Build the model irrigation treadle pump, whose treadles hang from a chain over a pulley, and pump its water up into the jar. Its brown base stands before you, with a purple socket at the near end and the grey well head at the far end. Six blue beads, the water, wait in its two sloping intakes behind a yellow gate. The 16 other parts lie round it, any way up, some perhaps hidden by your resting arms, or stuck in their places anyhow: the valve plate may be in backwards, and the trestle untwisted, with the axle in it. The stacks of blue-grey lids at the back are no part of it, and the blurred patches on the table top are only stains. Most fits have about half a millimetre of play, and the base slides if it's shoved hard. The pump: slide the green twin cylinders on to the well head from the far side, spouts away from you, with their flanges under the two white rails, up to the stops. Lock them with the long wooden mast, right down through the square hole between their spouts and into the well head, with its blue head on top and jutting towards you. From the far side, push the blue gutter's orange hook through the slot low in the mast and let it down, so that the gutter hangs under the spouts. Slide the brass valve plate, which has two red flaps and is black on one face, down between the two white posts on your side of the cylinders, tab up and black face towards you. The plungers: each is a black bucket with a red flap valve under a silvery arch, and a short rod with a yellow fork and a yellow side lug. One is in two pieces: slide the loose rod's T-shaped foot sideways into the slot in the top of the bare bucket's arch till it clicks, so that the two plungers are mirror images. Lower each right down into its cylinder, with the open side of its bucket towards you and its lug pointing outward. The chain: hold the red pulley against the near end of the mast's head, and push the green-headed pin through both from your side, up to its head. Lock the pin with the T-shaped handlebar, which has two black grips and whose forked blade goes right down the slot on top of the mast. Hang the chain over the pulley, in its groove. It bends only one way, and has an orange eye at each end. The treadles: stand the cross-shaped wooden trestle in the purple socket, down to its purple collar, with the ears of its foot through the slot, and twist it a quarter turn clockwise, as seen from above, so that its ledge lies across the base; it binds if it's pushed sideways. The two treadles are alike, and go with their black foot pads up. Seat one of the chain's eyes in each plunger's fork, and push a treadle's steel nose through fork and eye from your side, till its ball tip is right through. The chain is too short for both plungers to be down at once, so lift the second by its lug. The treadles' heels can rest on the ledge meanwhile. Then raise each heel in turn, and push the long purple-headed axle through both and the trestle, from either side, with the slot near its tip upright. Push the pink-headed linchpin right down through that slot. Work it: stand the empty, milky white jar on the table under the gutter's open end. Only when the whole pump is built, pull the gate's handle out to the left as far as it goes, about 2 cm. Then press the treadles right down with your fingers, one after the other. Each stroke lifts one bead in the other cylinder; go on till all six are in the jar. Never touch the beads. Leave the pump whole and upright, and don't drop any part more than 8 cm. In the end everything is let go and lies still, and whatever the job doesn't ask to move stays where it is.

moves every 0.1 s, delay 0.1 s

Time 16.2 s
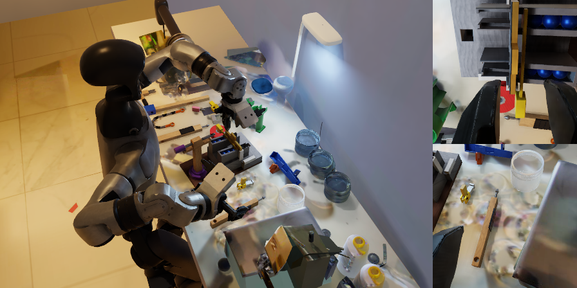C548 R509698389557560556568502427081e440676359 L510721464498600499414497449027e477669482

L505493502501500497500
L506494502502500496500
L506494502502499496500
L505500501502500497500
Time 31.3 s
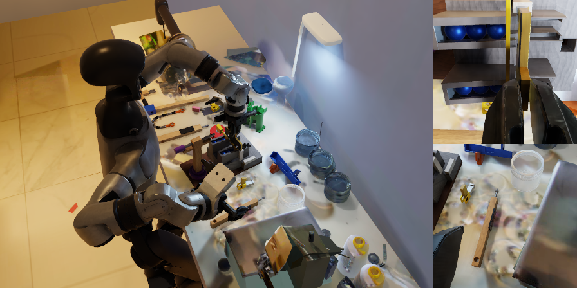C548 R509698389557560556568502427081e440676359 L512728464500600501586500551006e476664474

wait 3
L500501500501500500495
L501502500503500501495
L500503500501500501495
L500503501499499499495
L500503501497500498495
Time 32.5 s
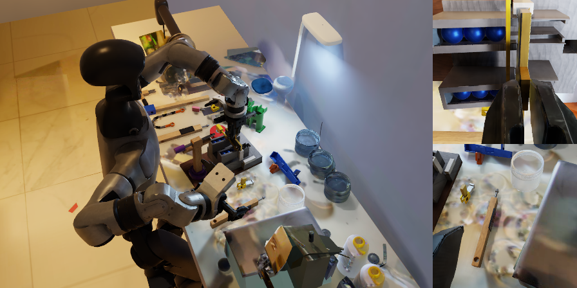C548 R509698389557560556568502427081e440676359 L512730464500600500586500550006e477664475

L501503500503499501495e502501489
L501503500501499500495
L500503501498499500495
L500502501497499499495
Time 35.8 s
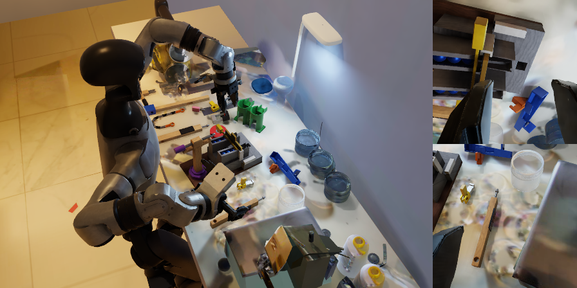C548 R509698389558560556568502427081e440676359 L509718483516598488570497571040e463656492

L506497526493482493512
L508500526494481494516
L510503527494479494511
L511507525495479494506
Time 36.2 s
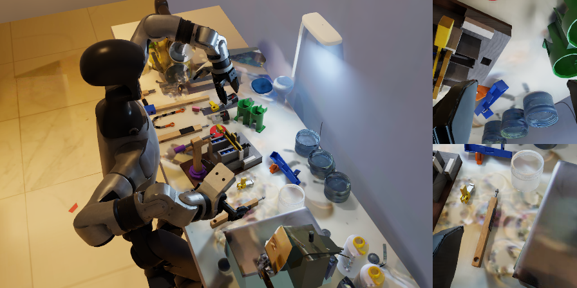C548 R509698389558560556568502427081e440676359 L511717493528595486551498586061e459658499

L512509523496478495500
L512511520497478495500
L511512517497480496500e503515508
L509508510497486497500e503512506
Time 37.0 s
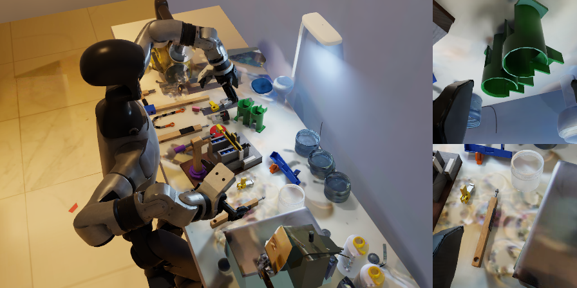C548 R509698389558560556568502427081e440676359 L515726506539592496510500599064e460666503

L507504500499494498500
L506503498499496498500
L506503497499496498500
L506503497499497499500
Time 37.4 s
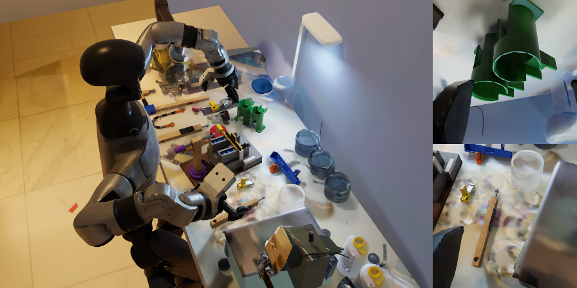C548 R509698389558560556568502427081e440676359 L516728508540592499503500600064e461668504

L506504497498497499500
L506503498499497499500
L505500497
L504498497
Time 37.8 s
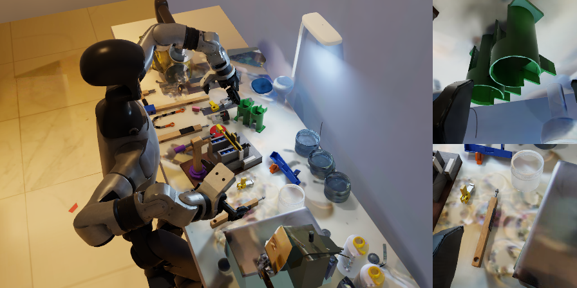C548 R509698389558560556568502427081e440676359 L517730508539592501499500600064e462669504

L504498496
L504498496
L503498496
L503499496
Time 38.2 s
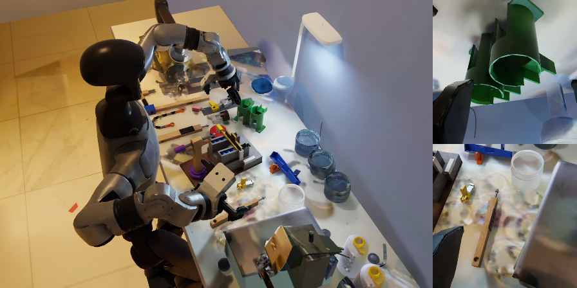C548 R509698389558560556568502427081e440676359 L517730508539592501498500600064e462669503

L503499496
L503498496
L503498496
L503498496
L503498496
L503499497
L503498497
L502499497
L501499498
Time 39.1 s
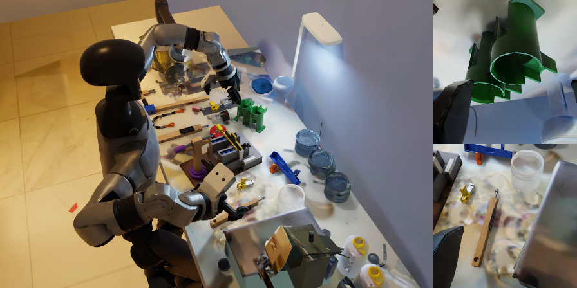C548 R509698389558560556568502427081e440676359 L518730507540592501498500600064e462669503

L501499497
L501499497
L501499497
L502499497
L502499497
L502499497
L502499498
L502499498
L501499498
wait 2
L503508498
L506514499
L506513500
L507508501
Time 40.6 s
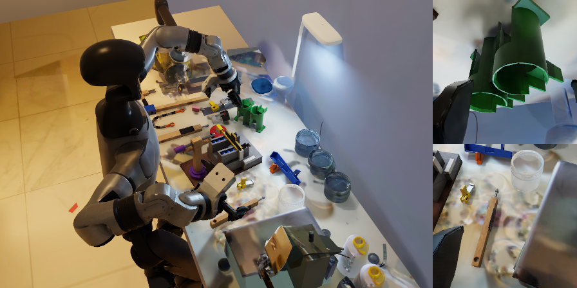C548 R509698389558560556568502427081e440676359 L518733507539592500499501600064e463671503

L506508501
L506508501
L505505501
L504503501
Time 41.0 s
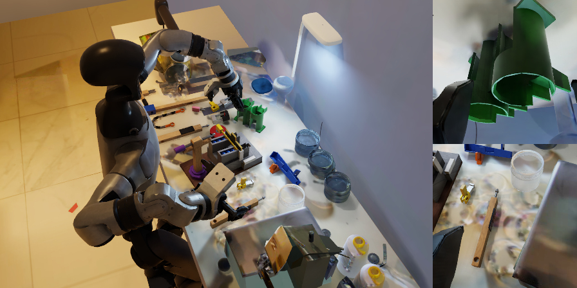C548 R509698389558560556568502427081e440676359 L520737507539592500499501600064e465673502

L504504501
L504505501
L504504501
L504504502
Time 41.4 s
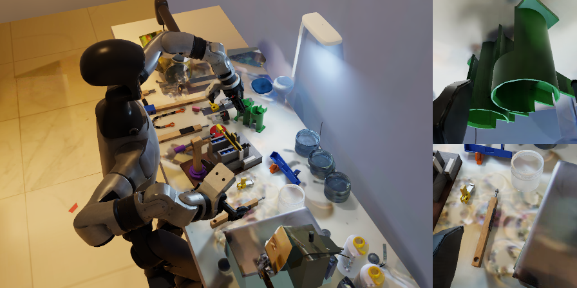C548 R509698389558560556568502427081e440676359 L521739506540592499499501600064e466674502

L503503502
L502501502501500499460
L501500502501500500460
L501500501501500500460
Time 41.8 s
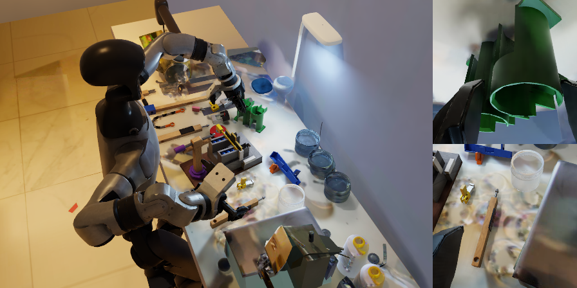C548 R509698389558560556568502427081e440676359 L522740507540592499498501600047e467675502

L500500501501500500460
L500500502501500500460
L500500501501500500460
hold
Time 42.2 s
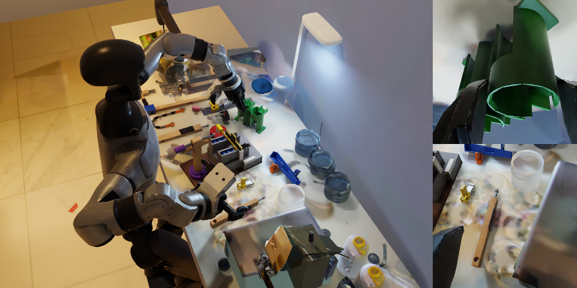C548 R509698389558560556568502427081e440676359 L522740507540592500498501600044e467675502

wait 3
R500500501503499501500 L500491501
R499499501506498502500 L500482501
R499498503510497503500 L501475494499502500490
R498498504513497504500 L501474489499504500490
R497498506514496504490 L502475479499507500490
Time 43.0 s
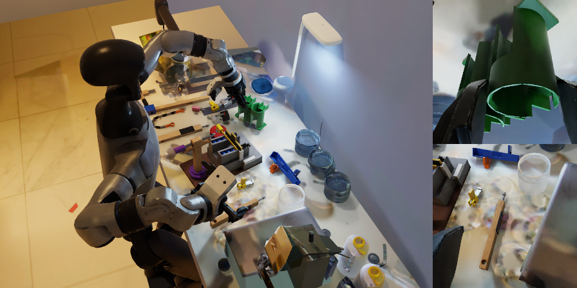C548 R509698389555557561569510429081e440676358 L522734505540592500500500600044e467672501

R496497508515496504490 L503477469499510500490
R496496508513496504495 L503482469498510501490
R496496508513496504500 L502488466498511500490
R496496508514496504500 L501492463498512500490
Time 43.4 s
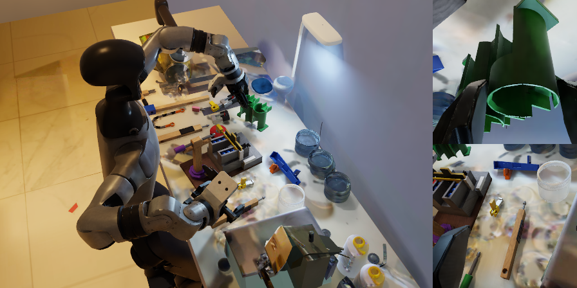C548 R507697391549549572571524434072e441678358 L523726497539592495511501599044e467667498

R496496508513496503500 L501493461499513499490
R497497505509497502500 L501494474499508499490
R498498505507497502500 L501499480499507499490
R498497504508497502500 L500503481499506499490
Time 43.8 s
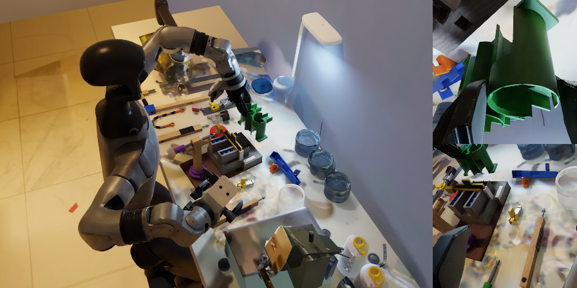C548 R506696393545541579572535440072e442679358 L523725486538592490523501597044e468666495

R498497504508497502500 L501504479499507499490
R498497504507498502500 L500504482499506499490
R499498504505498501500 L500502487499504499490
R499498503504498501500 L500503492
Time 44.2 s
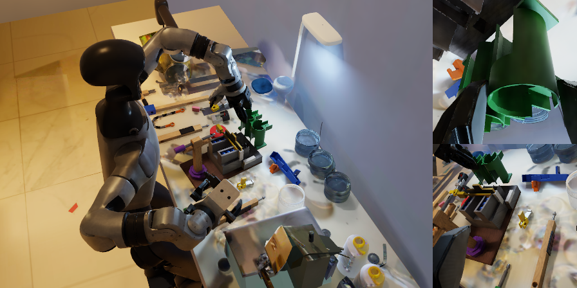C548 R506696394543537583573541445072e442679357 L523727481537592488530500595044e469666495

R500498503504498501500 L500505494
R500498502504499501500 L500506494
R499498503504499500500 L500505494498501500490
R499498502503499500500 L500504494
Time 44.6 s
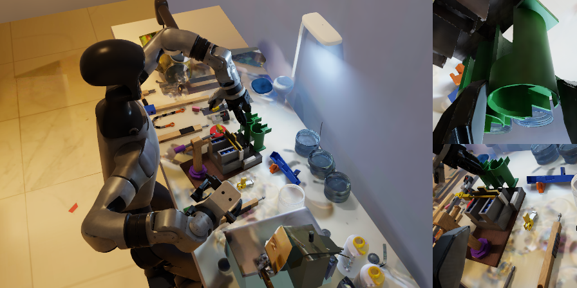C548 R506696394541534584572544447072e443680357 L522729480537592488531500595044e469667495

R499498502503499500500 L500504495
R499498502503498500500e503507499 L500504495499501499490
R500497502503498500500e503507499 L500502496
R499500501 L501500496
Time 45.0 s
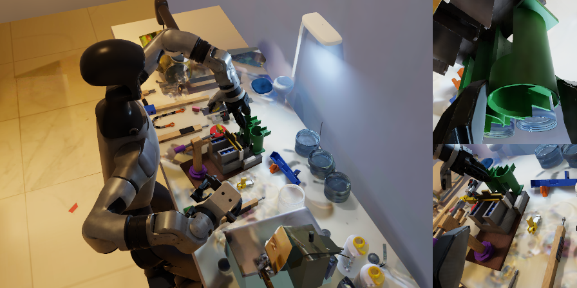C548 R506695394541531586573545449072e443681357 L522731479537592487532500595044e470667495

L501499497
L501499498
L501499498
L501499497
L501499498
L501498498
L501498497
L501498498
L501498498
L501498498
L501498498
L501498498
L501498498
L501498498
L501498498
L501499498
hold
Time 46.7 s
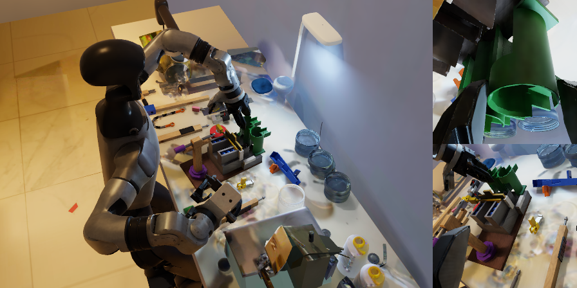C548 R506695394540531586573546450072e444682357 L522731478537592487532500595044e470668495

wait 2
L499501499
L498502499
L497502499
L498501499
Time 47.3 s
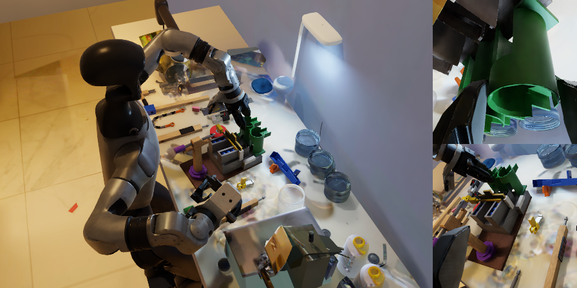C548 R506695394540531586573546450072e444682357 L522731478538592486532501595044e469668495

hold
hold
L499501499499499502490
L499501499498499503490
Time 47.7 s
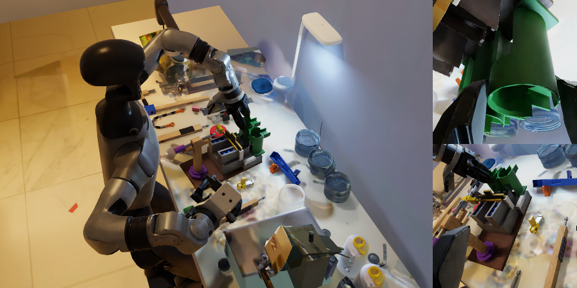C548 R506695394540531586573546450072e444682357 L522731478538592486532501595044e469668496

L498501499499499501490
L498500500501501499490
L496500498502502498490
L497500497502502497490
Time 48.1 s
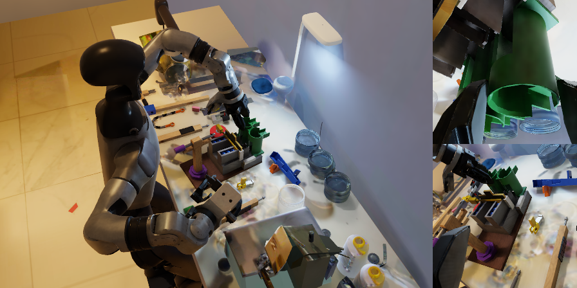C548 R506695394540531586573546450072e444682357 L521731478537592486531502595044e469668496

L497500498501501499490
L498500498500500501490
hold
hold
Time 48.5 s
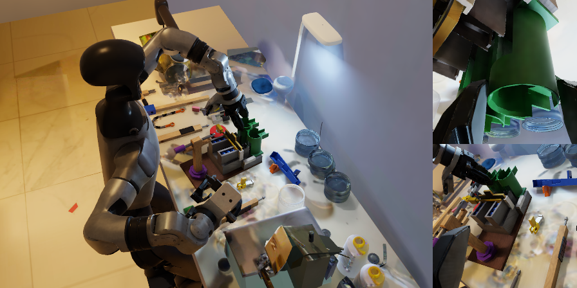C548 R506695394540531586573546450072e444682357 L520731477538591486532501595044e468667496

hold
hold
hold
L500500500499499501490
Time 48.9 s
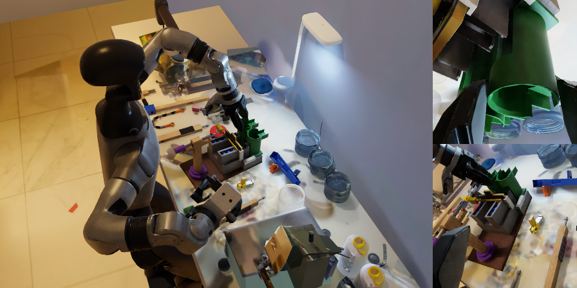C548 R506695394540531586573546450072e444682357 L520731477537592486532501595044e469667496

L500500500499499502490
L499500500500499501490
L497500499500500499490
L496499498501501497490
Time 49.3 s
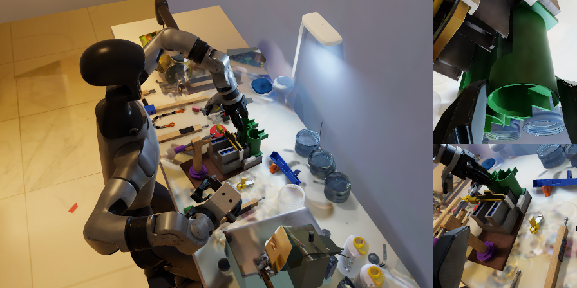C548 R506695394540531586573546450072e444682357 L520731477536592486531502595044e469667496

L496499498501502497490
L496500498500501499490
L497500498499500502490
L497500498
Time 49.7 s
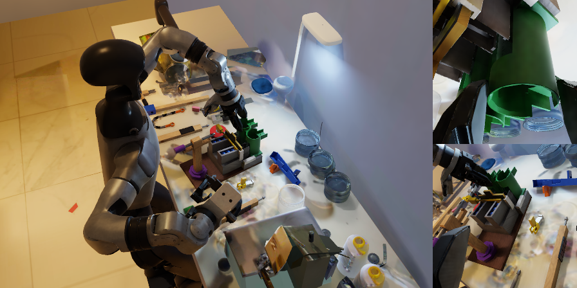C548 R506695394540531586573546450072e444682357 L520731476539591487532499595044e468667497

L498500498
hold
hold
hold
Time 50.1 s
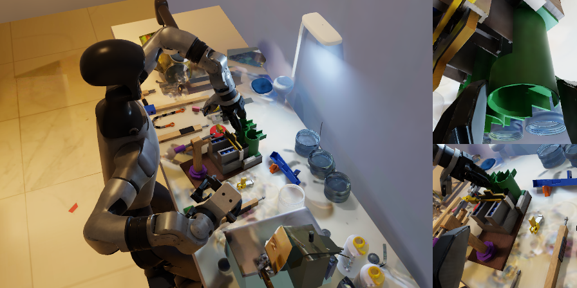C548 R506695394540531586573546450072e444682357 L519731476537592486532501595044e468667497

L500500500499499500490
L499500499499499501490
L498500498
L497500498500500500490
L496500497501501498490
L495500497501502498490
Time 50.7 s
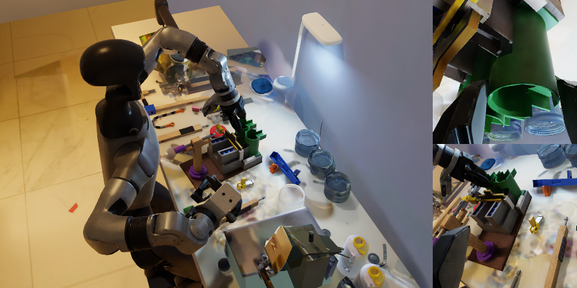C548 R506695394540531586573546450072e444682357 L518731476537592487531501595044e468667497

L497500497
L497500498499500501490
L497500498
L498500498
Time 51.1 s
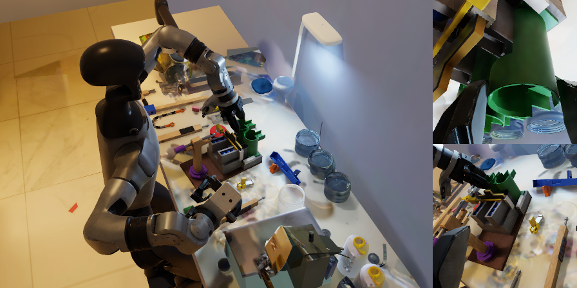C548 R506695394540531586573546450072e444682357 L518731475538592487532500595044e467667497

hold
hold
L499500499
L498500499499499501490
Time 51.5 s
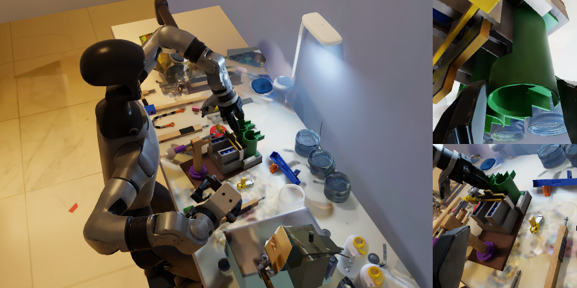C548 R506695394540531586573546450072e444682357 L517731475537592486532501595044e467666497

L497500498500500501490
L496500498500501500490
L496500497501502499490
L496500497
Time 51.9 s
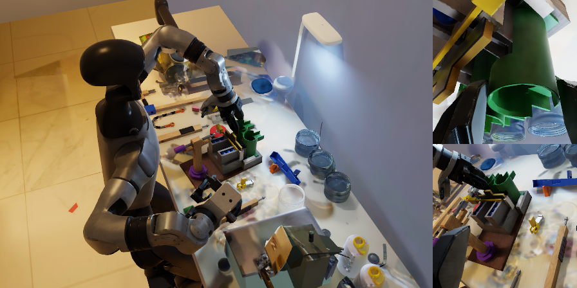C548 R506695394540531586573546450072e444682357 L517731475537592487531501595044e467666497

L496500497
L497500498499500500490
L497500498
L498500499
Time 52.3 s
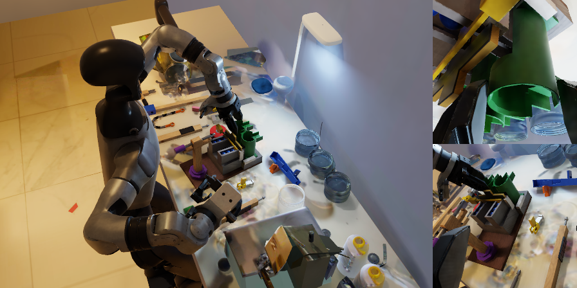C548 R506695394540531586573546450072e444682357 L516731474538592487532501595044e466666498

hold
hold
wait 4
L499500499500500501514
L499500499500500501507
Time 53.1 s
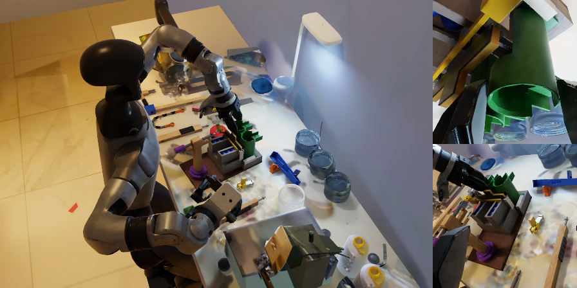C548 R506695394540531586573546450072e444682357 L515731474538592487532501595045e466666498

hold
hold
hold
hold
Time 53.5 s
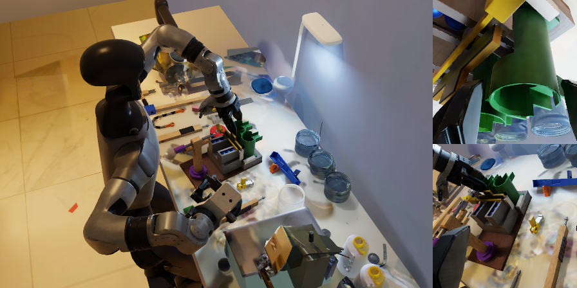C548 R506695394540531586573546450072e444682357 L515731474537592486532501595050e466666498

hold
L497492501
L493483502
L496477498498499498500
L501477492495499497500
L513475482490497493500
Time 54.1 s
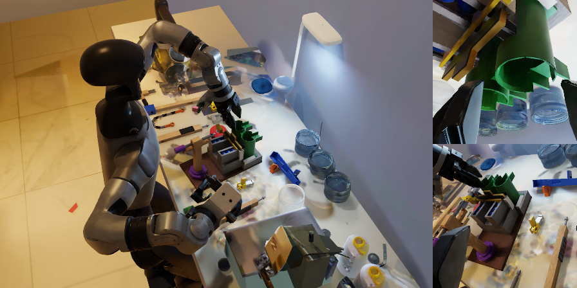C548 R506695394540531586573546450072e444682357 L515725473539591485531502595050e464663498

L523472476486495490500
L530468472483493488500
L531465472482492488500
L530464475482490489500
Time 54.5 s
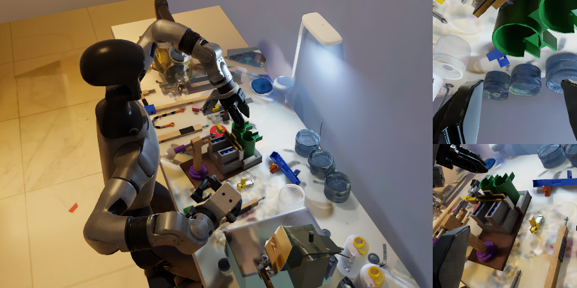C548 R506695394540531586573546450072e444682357 L522715464549583473528515595050e464662497

L529464478481489490500
L527465482481489492494
L526465485480488492494
L524467489480487494492
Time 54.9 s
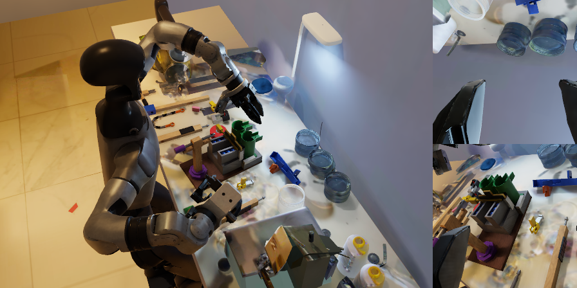C548 R506695394540531586573546450072e444682357 L531704456561569462519533592046e466662495

L523468492480487495495
L522469496481486496493
L521470499481486496495
L520472503480486497495
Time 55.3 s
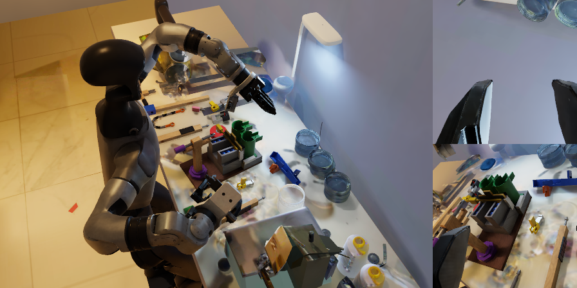C548 R506695394540531586573546450072e444682357 L539693453571557458508552585037e467662494

L519475505480486499500
L518477508480485500493
L517479509481485501494
L516482513481485502493
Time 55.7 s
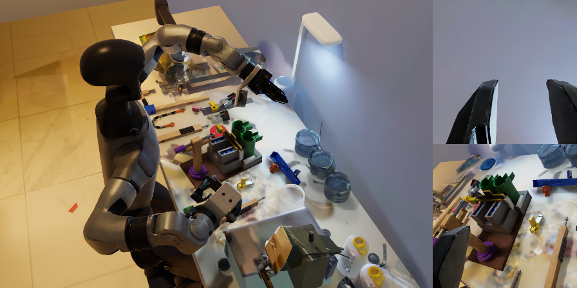C548 R506695394540531586573546450072e444682357 L545685453578546458496571571030e469664493

L515485514481486502495
L513488516481486503495
L512490517481486504500
L511493518481486505494
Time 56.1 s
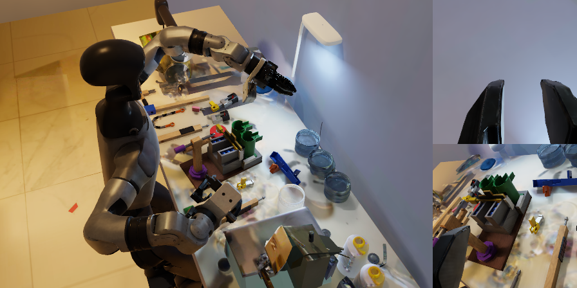C548 R506695394540531586573546450072e444682357 L550681458584540462483584552022e470665493

L510495519481486505495
L509499519482487506495
L508501519482487507500
L507503520482487508494
